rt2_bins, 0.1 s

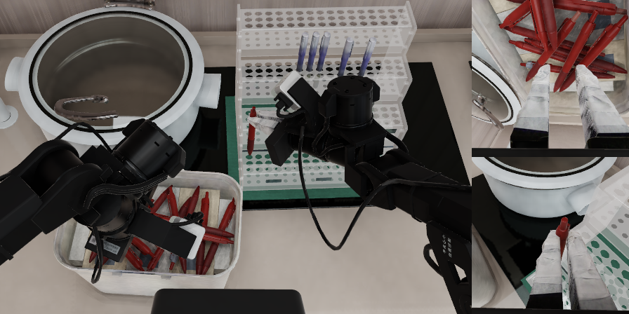R 469 -43 193, 56 74 -37, 80 -60 1, 9. L 284 124 202, 29 -4 -96, -88 38 -28, 24. Camera -1 -4 854, 52 -1 -86, 0 -100 2

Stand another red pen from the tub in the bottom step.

0 128 128 124 128 128 128 255 130 122 122 127 121 136 196
